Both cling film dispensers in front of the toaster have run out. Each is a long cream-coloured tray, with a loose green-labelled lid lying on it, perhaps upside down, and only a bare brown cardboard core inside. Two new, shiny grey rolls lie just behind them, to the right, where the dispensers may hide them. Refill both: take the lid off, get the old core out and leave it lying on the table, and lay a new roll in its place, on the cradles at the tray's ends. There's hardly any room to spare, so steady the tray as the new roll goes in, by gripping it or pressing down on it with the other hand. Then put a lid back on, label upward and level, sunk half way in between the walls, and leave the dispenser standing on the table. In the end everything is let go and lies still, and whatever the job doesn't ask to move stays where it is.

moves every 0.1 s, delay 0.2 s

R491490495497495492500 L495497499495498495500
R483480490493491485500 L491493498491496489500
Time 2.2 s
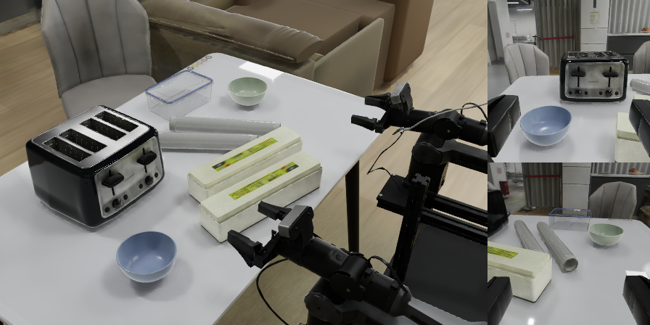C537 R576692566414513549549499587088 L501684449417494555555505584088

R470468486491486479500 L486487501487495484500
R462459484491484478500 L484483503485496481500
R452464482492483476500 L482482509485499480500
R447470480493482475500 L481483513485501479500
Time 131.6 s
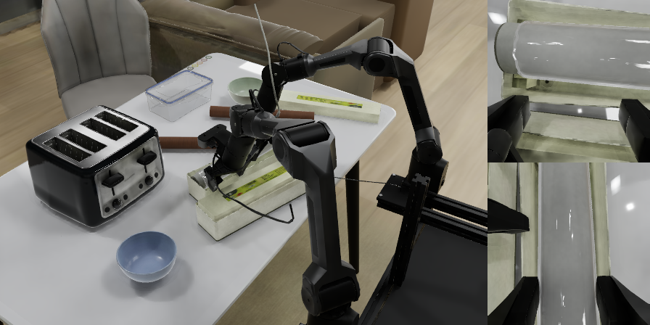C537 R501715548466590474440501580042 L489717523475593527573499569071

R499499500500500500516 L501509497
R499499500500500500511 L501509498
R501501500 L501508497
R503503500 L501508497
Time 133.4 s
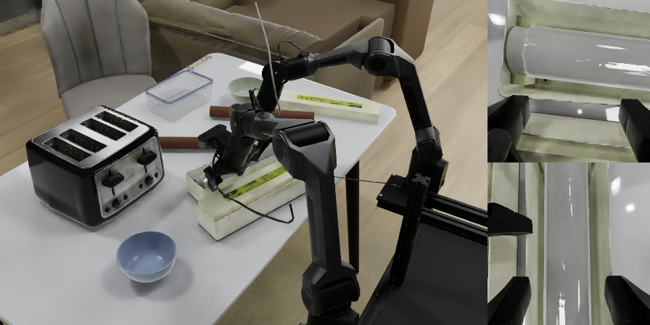C537 R504714548467590473440501580057 L489717523475593527573499569071

R521481562498513501531 L501487498
R521491571498516502531 L500487499
R524497574498518502516 L499487501
R529502574498519502500 L499487501
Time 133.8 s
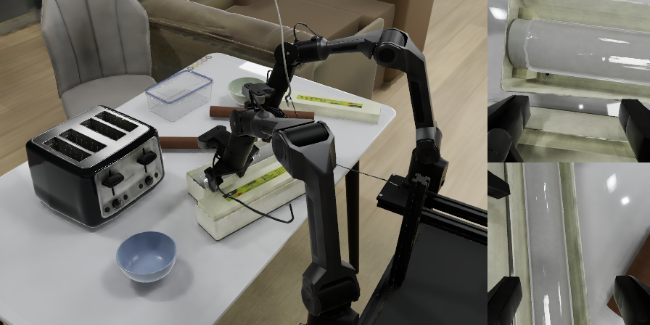C537 R510706567462589476451502587087 L490718522477594524572500569071

R534503571499519502500 L499487501
R537502570499519503500 L499487501
R541501568500520504500 L499487502
R544501566500520504500 L499487502
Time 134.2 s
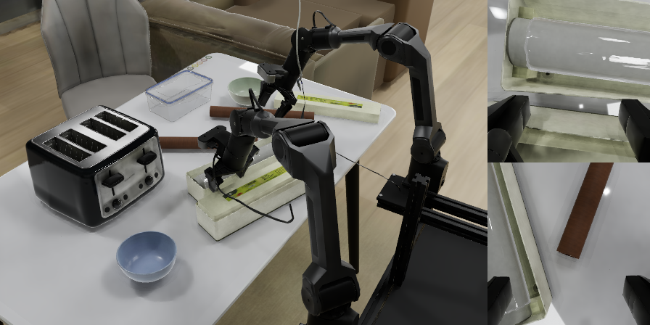C537 R521706591456588484472503596088 L490718522477594524572500569071

R548501563500521504500 L499487502
R551501561500521504500 L499488502
R555502557501521504500 L498488503
R558502554501521504500 L498488503
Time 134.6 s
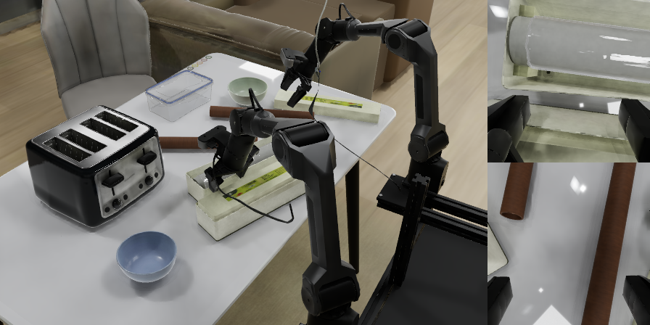C537 R536706612450586495495503600088 L490718521477594523572501569071

R562503549501521504500 L499488503
R564504545501521504500 L499488503
R553513534501517503500 L498488503
R540522524501513502500 L498488502
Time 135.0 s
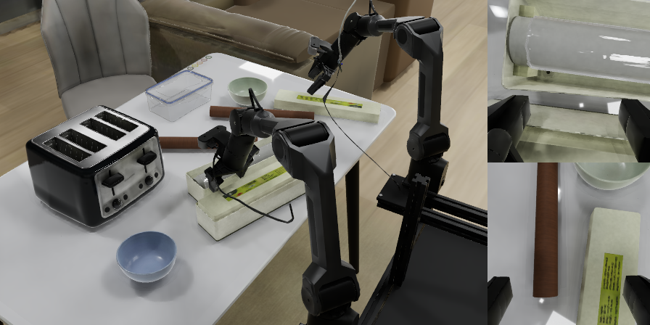C537 R557706629447584509520502598088 L490718521477594523572500569071

R521517514501507502500 L498488503
R509509509501503501500 L499488503
R502505505 L499488503
R501506503 L498488502
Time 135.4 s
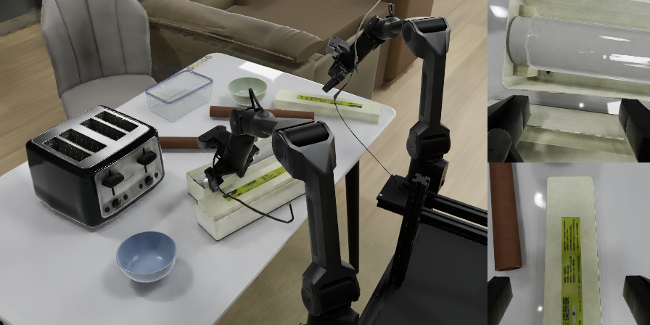C537 R566709635446583517530500595088 L490717521477594523572500569071

R501506502 L498488502
R501506502 L498488503
R501506502 L499488503
R501506503 L499488503
R501506502 L499488502
R501505502 L498488502
R501505502 L498488502
R501505502 L499488503
R501505502 L499488503
R501505502 L498488502
R501505502 L498488502
R501504502 L499488503
R501503502 L499488503
R501503502 L499488502
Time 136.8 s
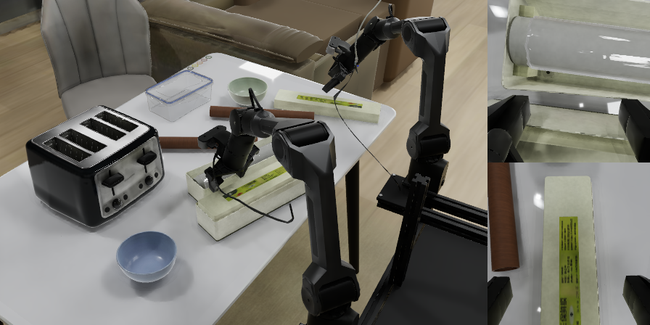C537 R566709635446583517530500595088 L490717521477594523572500569071

R501502501 L498488502
L498488502
L499488503
L499488503
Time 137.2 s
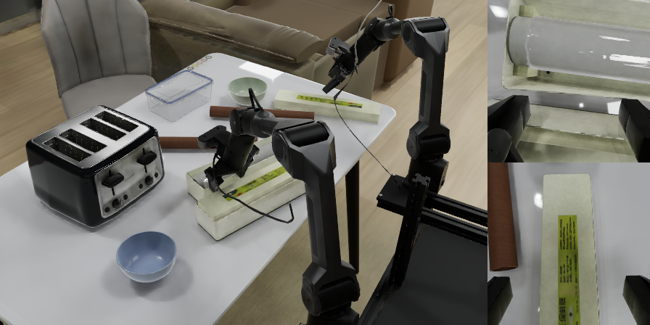C537 R566710636446583517530500595088 L490717521477594523572500569071

R500517501498500492500 L498478502
R500533501496500484500 L498469502
R501541500495501483500 L498461502
R500541498496500484500 L498456501502501502500
R501531499498499489500 L494453497504502503500
R501521500500499493500 L489453493505503505500
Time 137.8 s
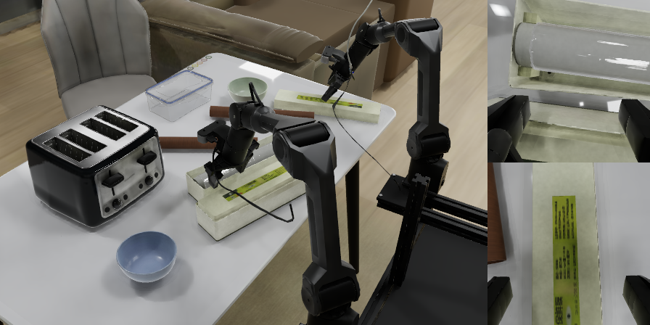C537 R566722636459590512531501595088 L490711522477595523572501570071

R501512501501499496500 L484454489506505506500
R501508500501499497500 L479454487507505508500
R501505499501498497500 L478456486508506508500
R502503498501498497500 L478458486508506508500
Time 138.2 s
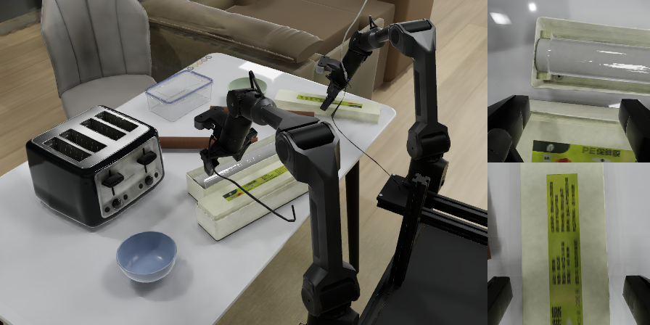C537 R566727637463592512532501595088 L486701519474593527575501567071

R502502498501498497500 L484476490506504506500
R501501498501498497500 L491491496505503505500
R501501498501498498500 L495496501504502503500
R501501498 L496492503505501503500
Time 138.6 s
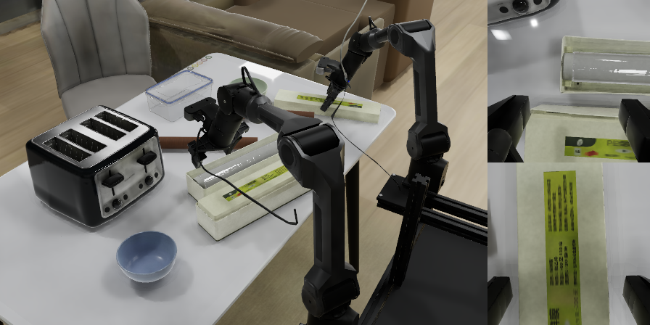C537 R566728637463592512532501595088 L481695515471591531577502564071

R501501498 L496487504505501503500
R501501498 L496487504505500503500
R501501497 L496486504504500503500
R501501498 L496486504504500503500
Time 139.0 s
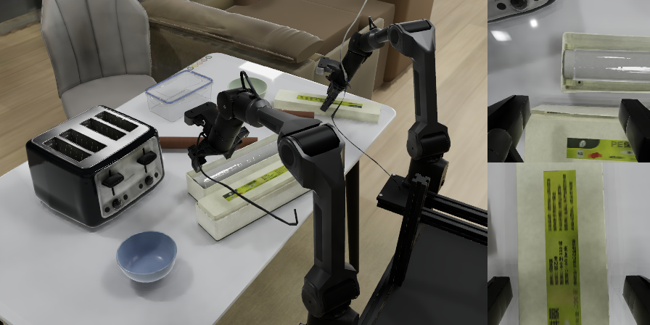C537 R566728637463592512532501595088 L481697514472591532578503563071

R501501498 L496486503504500503500
R501501497 L496486504504501503500
R501501498 L496486504504501503500
R501501498 L496486504505500503500
R501501497 L496486504505500503500
R501501497 L496486503504500503500
R501501498 L496486503504500503500
R501501498500499498469 L496486503504500502500
R501501497500499498469 L497486503504501502500
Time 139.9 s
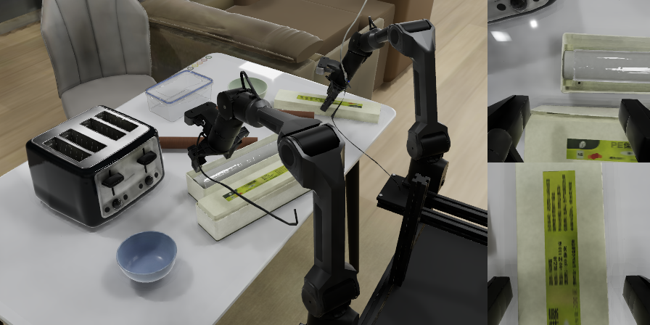C537 R566728637463592512532500595088 L481697515471590532578503563071

R501501498500499498483 L496486503504501503500
R501501498500498498487 L496486503504500503500
R501501498500498498487 L496486503504500503500
R501501498500498498487 L496486503504500503500
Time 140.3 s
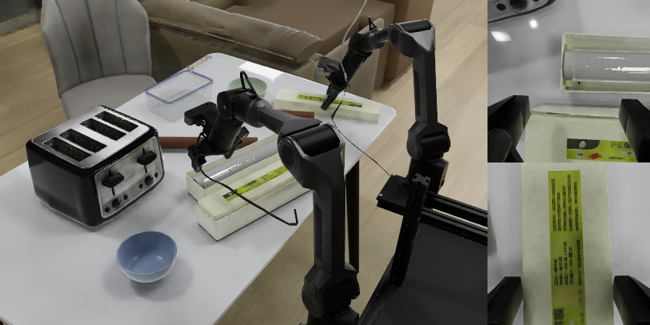C537 R566728637464592512532500595070 L481697515472590532578502563071

R501501498 L496486503504500502500
R501501498 L496486503504500502500
R501501498 L496486503504500503500
R501501497 L496486503504500503500
R501501497 L496486503504500503500
R501501498 L496486503504500502500
R501501498 L496486503504500502500
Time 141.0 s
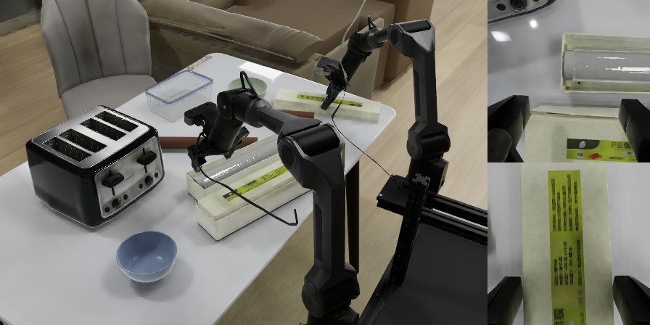C537 R566727637464593512531499595070 L481697515472590532578502563071

R501501498 L496486503504500503500
R501501498 L496486503504500503500
R501501498 L496486503504500503500
R501501498 L496486503504500502500
L496486503504500502500
L496486503504500503500
L496486503504500503500
L496486503504500503500
R500489499 L497486503504500502500
R500478499 L496486503504500502500
R500466499 L496486503504500503500
R499456501 L496486503504500503500
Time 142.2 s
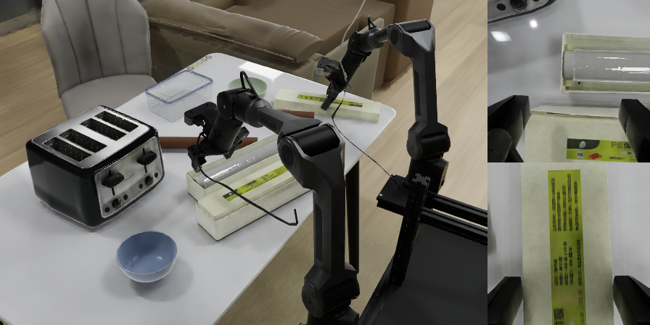C537 R567727636466593511530500595070 L481697515472590532578502563071

R496436504504502507490 L496486503504500503500
R495422505506502512490 L496486503504500502500
R480420496506497515490 L496486503504500502500
R465423489505493517490 L496486503504500503500
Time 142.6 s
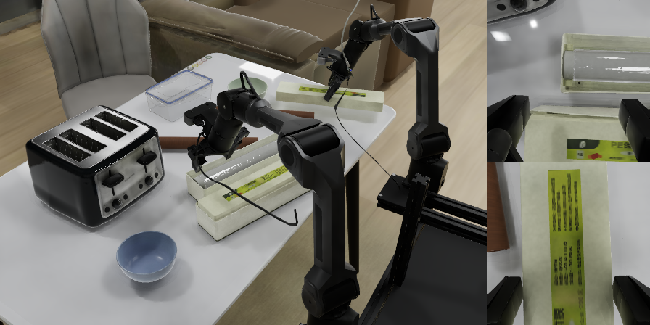C537 R567713635464593510528500596070 L481697515472590532578502563071

R445445476503486514490 L496486503504500503500
R431465466502482510490 L496486503504500503500
R425479456501480508490 L497486503504500502500
R425485452500480507490 L497486503504500502500
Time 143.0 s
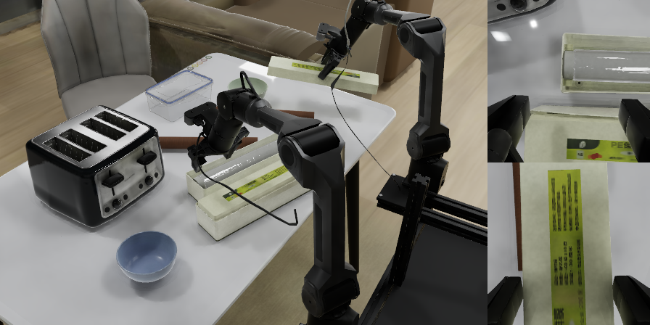C537 R555696629453588507516500599070 L481697515472590532578502563071

R430489449499481507490 L496486503504500503500
R432490446499481507490 L496486503504500503500
R437489441499481507490 L496486503504500503500
R439488438498482507490 L496486503504500503500
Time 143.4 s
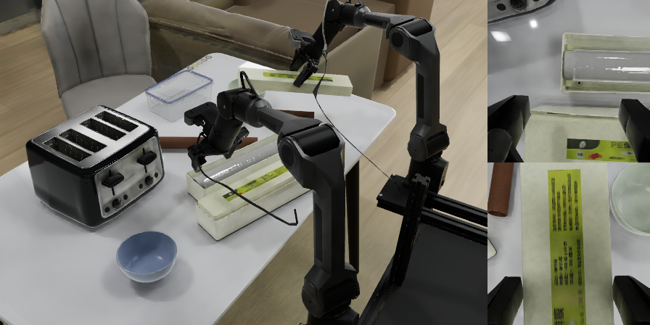C537 R533696611451587495490500599070 L481697515472590532578502563071

R444487434498482507490 L496486503504500503500
R448487431497482507490 L497486503504500502500
R453487427497482506490 L497486503504500502500
R457487425497482506490 L496486503504500503500
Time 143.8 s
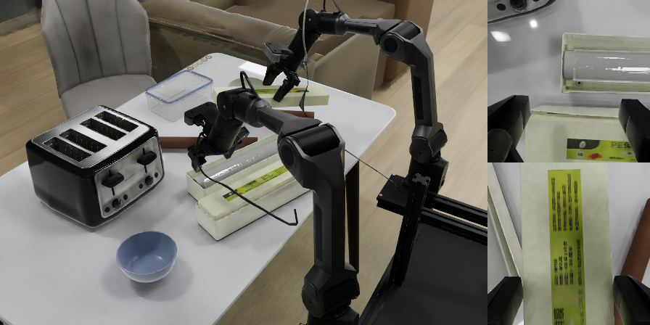C537 R518696592453587484469500595070 L481697515472590532578502563071

R463492423498483502490 L496486503504500503500
R469498423500484499490 L496486503504500503500
R478512444506489491490 L496486503504500502500
R486523467512494484490 L497486503504500502500
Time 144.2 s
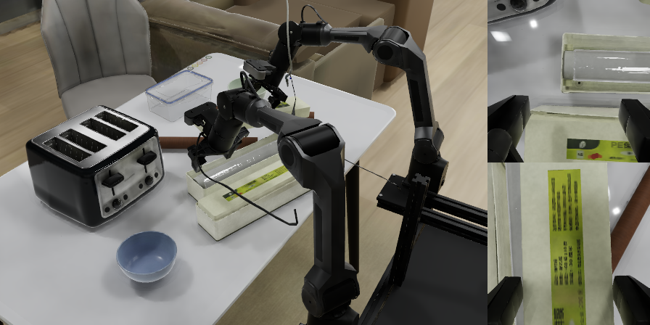C537 R506697567458587473447501585070 L481697515472590532578502563071

R491516487510499488490 L496486503504500503500
R495503499505502495490 L496486503504500503500
R495492502501502501490 L496486503504500503500
R494486501500502504490 L497486503504500502500
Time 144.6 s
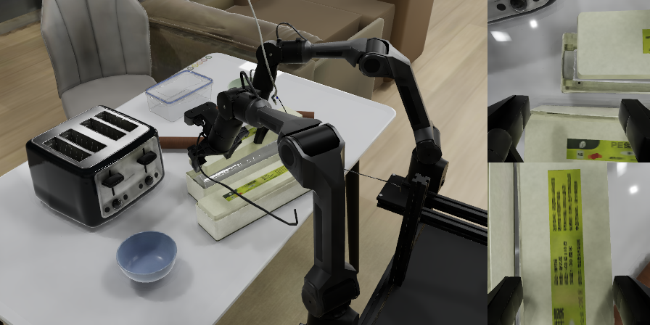C537 R503707555478595480439503579070 L481697515472590532578502563071

R494487501499502504490 L496486503504500502500
R494488501499502504490 L496486503504500503500
R494488500499502504490 L496486503504500503500
R494488500499501504490 L496486503504500503500
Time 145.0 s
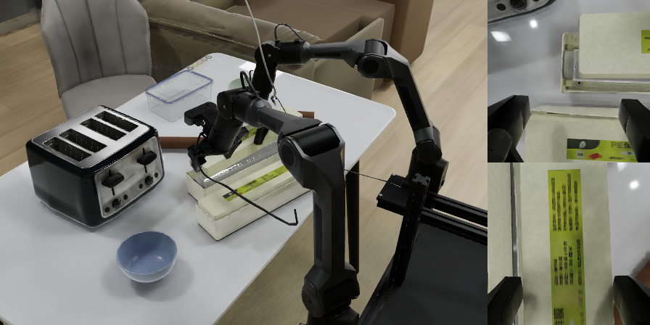C537 R503706555477595480439502579070 L481697515472590532578502563071

R494487500499501504490 L497486503504500502500
R494488500499501504490 L496486503504500502500
R494488500499502504490 L497486503504501503500
R494488500499502504490 L496486503504500503500
R495488500499502504490 L496486503504500503500
R494488500499501504490 L496486503504500503500
R494488500499501504490 L497486503504500502500
R497488495500502505490 L496486503504500502500
R500487490500503505490 L496486503504500503500
R502489488501504504490 L496486503504500503500
R501489486501504505490 L496486503504500503500
R498491489500503505490 L497486503504500502500
R495493494500502506490 L497486503504500502500
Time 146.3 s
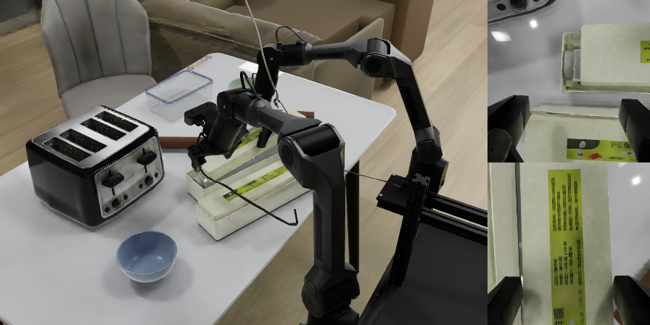C537 R506708552479596481441503580070 L481697515472590532578502563071

R494494498500502505490 L496486503504500503500
R494493499500502504490 L496486503504500503500
R494491499500502504490 L496486503504500503500
R494490499499501504490 L496486503504500502500
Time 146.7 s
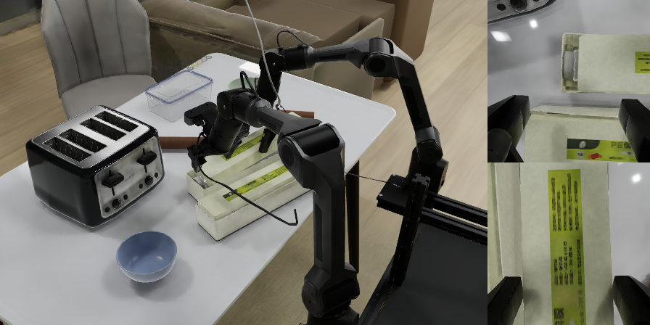C537 R506709551479596482442503581070 L481697515472590532578502563071

R494490499499501504490 L497486503504500502500
R494490499500501504490 L496486503504500503500
R494490499499501504490 L496486503504500503500
R494490499499501504490 L496486503504500503500
R494490499499501504490 L496486503504500502500
R494489499499501504490 L496486503504500502500
R494489499499501504490 L496486503504500503500
R494490499499501504490 L496486503504500503500
R494490499499501504490 L496486503504500503500
R494490499499501504490 L496486503504500503500
R494490499499501504490 L497486503504500502500
R488482498499502508490 L496486503504500502500
R483475496498502511490 L496486503504500503500
R484477497498502510490 L496486503504500503500
R488481497498502508490 L496486503504500503500
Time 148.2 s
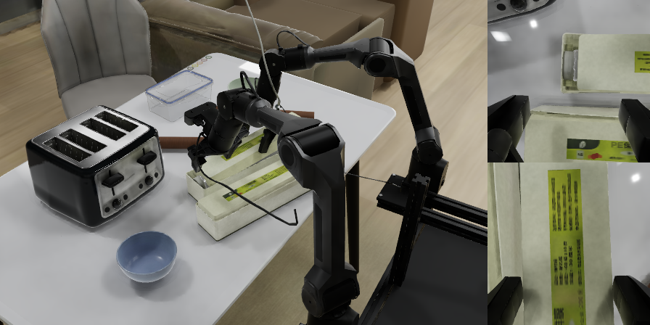C537 R506709551478596482442502581070 L481697515472590532578502563071

R492486498499501506490 L497486503504500502500
R493488499499501505490 L497486503504500502500
R499495500500501502490 L496486503504500503500
R504503501501500498490 L496486503504500503500
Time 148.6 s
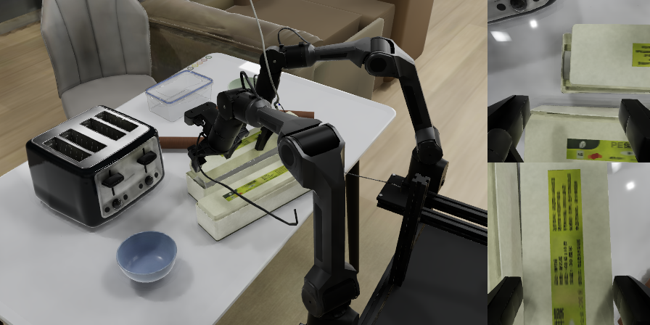C537 R504707550475595481442501582070 L481697515472590532578502563071

R504501501 L496486503504500503500
R502499501 L497486503504500502500
L496486503504500502500
R501498500 L496486503504500503500
R500498500 L496486503504500503500
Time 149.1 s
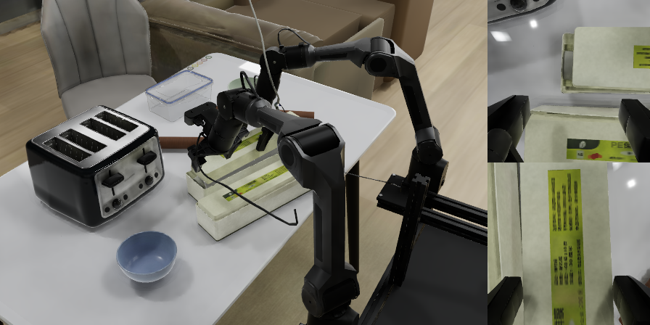C537 R505708550476595482442501582070 L481697515472590532578502563071

R500498500 L496486503504500503500
R500498500 L496486503504500502500
R500498500 L497486503504500502500
R500498500 L496486503504500503500
R500498500 L496486503504500503500
R500498500 L496486503504500503500
R500498500 L497486503504500502500
R500498500 L496486503504500502500
R499502499 L496486503504500503500
R498506498 L496486503504500503500
R497509497 L496486503504500503500
R495511497 L496486503504500502500
R493511496 L496486503504500502500
R491510496 L497486503504500503500
R491509496 L496486503504500503500
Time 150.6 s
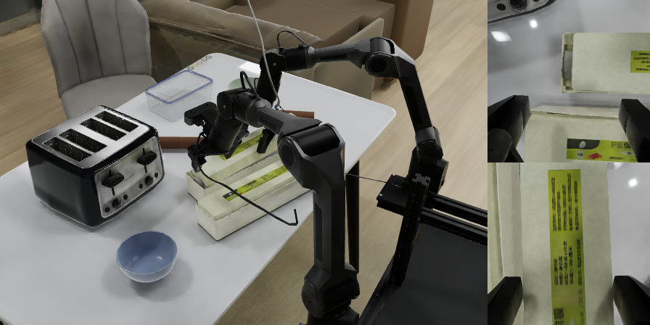C537 R505709549476595482442501581070 L481697515472590532578502563071

R490507496 L496486503504500503500
R490506496 L497486503504500502500
R491506496499500502490 L497486503504500502500
R493508498498500503490 L496486503504500503500
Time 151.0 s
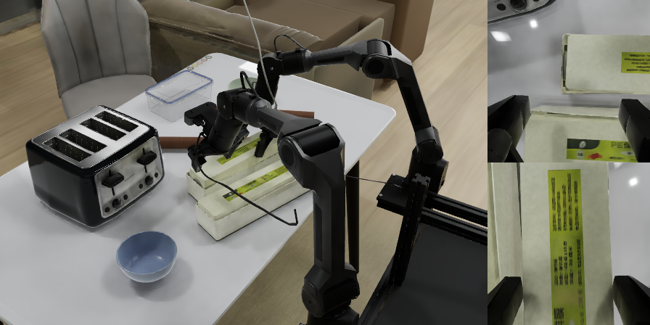C537 R503711548477596482442502582070 L481697515472590532578502563071

R494509499498500504490 L496486503504500503500
R496510499497500505490 L496486503504500503500
R497510500497500505490 L497486503504500502500
R499509501497500504490 L497486503504500502500
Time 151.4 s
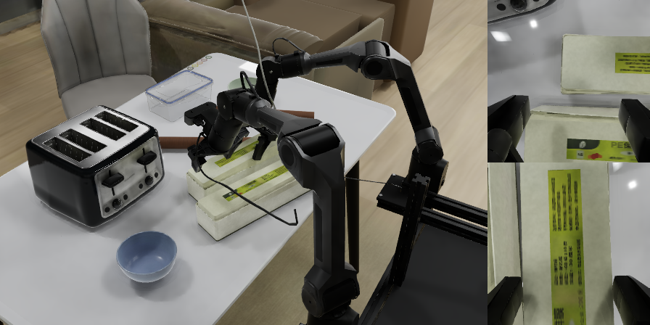C537 R502713547475595481442501581070 L481697515472590532578502563071

R500508502497500503490 L496486503504500503500
R500506502 L496486503504500503500
R500505501 L496486503504501503500
R501504501 L497486503504500502500
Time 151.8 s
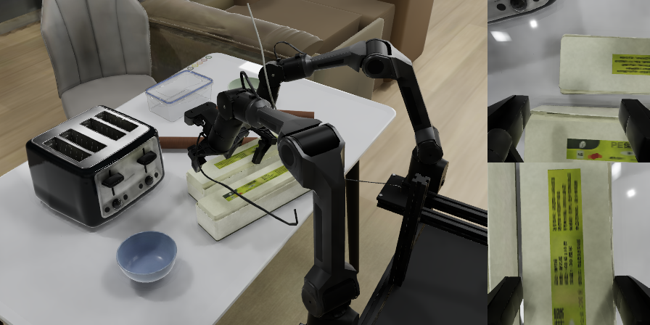C537 R502715547471593478441501581070 L481697515472590532578502563071

R501503501 L496486503504500502500
R501503501 L496486503504500503500
R500503501 L496486503504500503500
R501503501 L496486503504500503500
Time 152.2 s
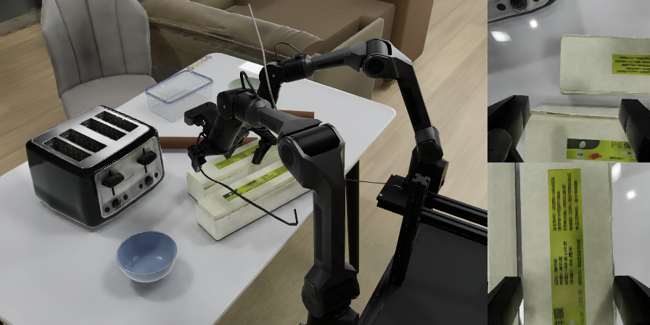C537 R502716547471593478441501581070 L481697515471590532578502563071

R501503501 L497486503504500502500
R500503501 L496486503504500502500
R500503501 L496487503504500502500
R500502501 L496487503504500502500
R501503501 L497488503504500502500
R501503501 L497488503504500502500
R500503501 L497488503504500502500
R500503501 L497488504504500502500
R500502501 L497489504503500502500
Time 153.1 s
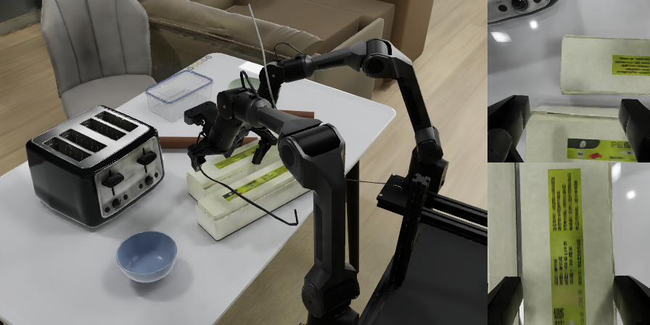C537 R502716547471593478441501581070 L481696514471590532578502563071

R501503501 L497491503503500502500
R500503501 L497491503503500502500
R500502501 L497492503502500502500
R500502501 L498492502
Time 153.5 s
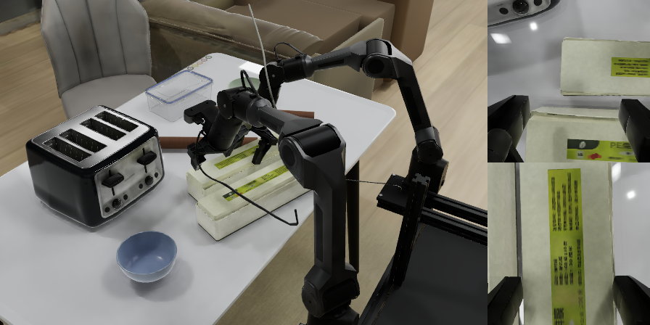C537 R502716547471593478441501581070 L481695515471590533578502563071

R500503501 L498492502
R500503501 L498493503
R500502501 L498493503
R500502501 L498492503
R501503501 L498492503
R501503501 L498493502
R500502501 L498493502
R500503501 L498493502
R500502501 L498493502
R501502501499501500515 L498493502
R500503501499501500515 L498493502
R500503501499501500511 L498493502
R500502501 L499495502
L499497501
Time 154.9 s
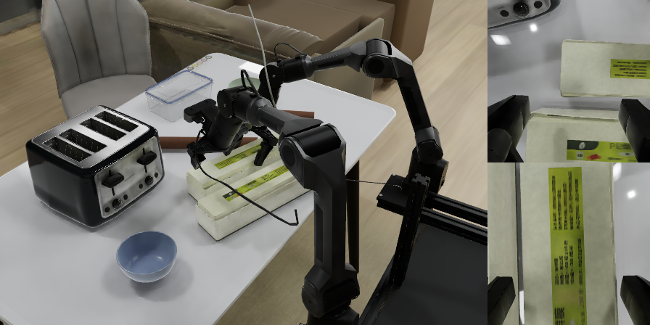C537 R502716547471593478441501581084 L481694515470589534578502563071

hold
hold
R499486501 L506491492504501503500
R499471502 L512483484507501505500
R507452507497501505500 L519477476509500507500
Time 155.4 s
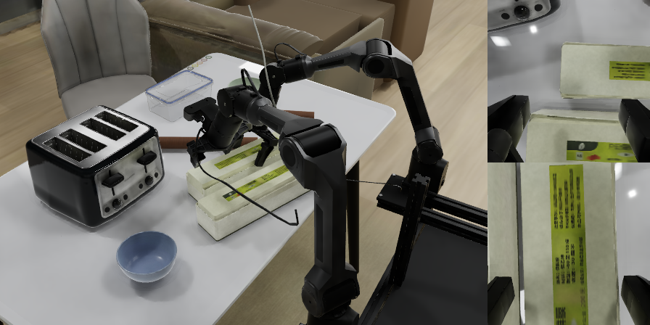C537 R502716547472593478441501581084 L481693515469588535578502563071

R516440513494501509500 L522476473510500508500
R523436518492501514500 L521478474509500508500
R527438519490500516500 L520480477509500507500
R525450516490499514500 L512490488505500504500
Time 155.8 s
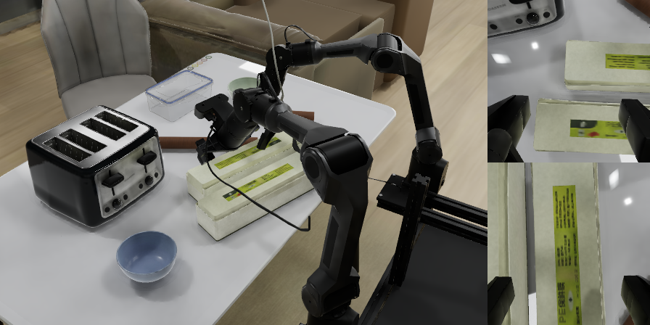C537 R505701550465590475443500582084 L486685506463582544577501563071

R521458513490499512500 L505499497
R512477506493499507500 L501506503
R505491500495499503500 L500508504
R500500497496500500500 L500508504
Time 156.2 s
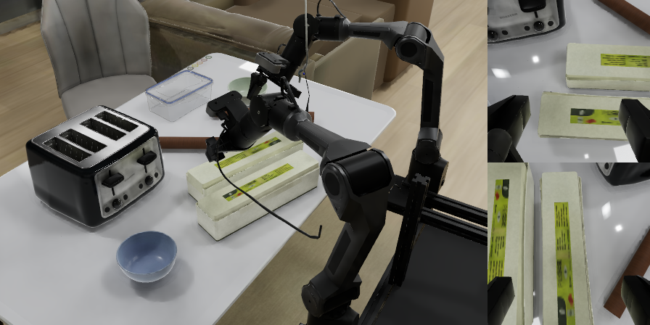C537 R514682557450580468443497582084 L490679501459577549577501564071

R498503497496500499500 L499507504
R498503498497500499500 L499507504
R498502498497500500500 L499507504
R497502498496500500500 L499507504
R498502498497500500500 L499507504
R498502498497500500500 L499507503
R497502498497500500500 L500507502
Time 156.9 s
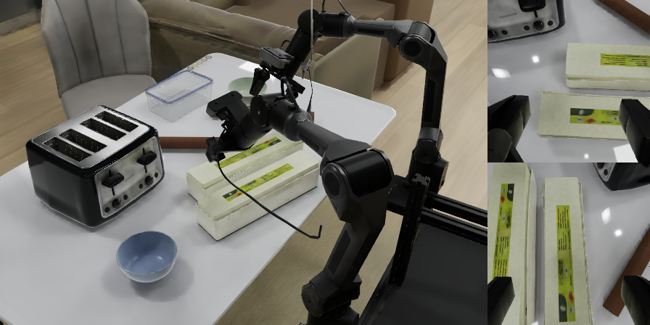C537 R514681557450580467442497582084 L491679501458577549577501564071

R497502498497500500500 L500505501
R497502498497500500500 L500504501
R497502498497500500500 L500503501
R497502498497500500500 L500503501
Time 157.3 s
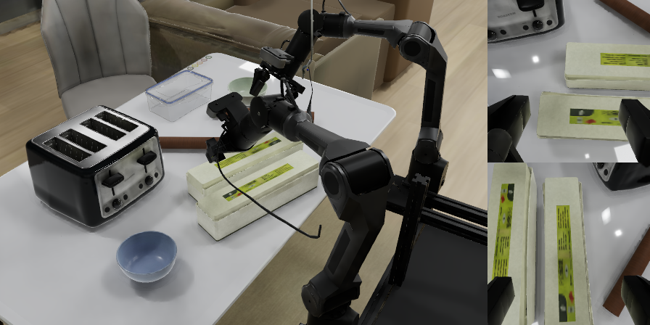C537 R514681556450580467442497582084 L491680502459577549577501563071

R498502498497500499500 L500503501
R498503499 L500503501
R499503500 L499503501
R498503500 L499503501
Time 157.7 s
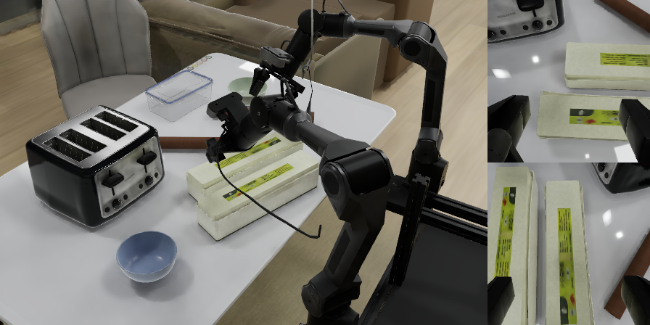C537 R514681556450579466442499582084 L491680502459577549577501563071

R498503500 L500502501
R498503501
R498503500
R498503500
R498502500
R498502500
R498502500
R498503500
R498503500
R499502500
hold
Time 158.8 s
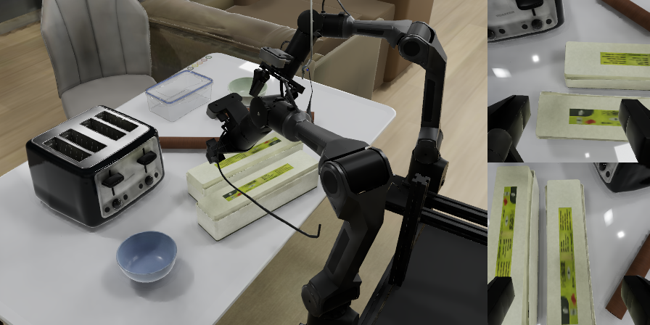C537 R514682556450579465442499582084 L491680502459577548577501563071

hold
hold
hold
hold
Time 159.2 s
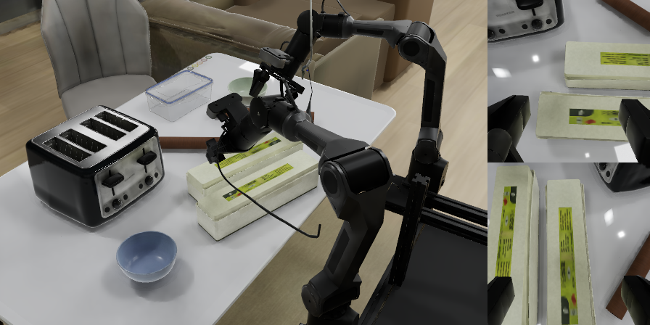C537 R514682556450579465442499582084 L491681502459577548577501563071

done
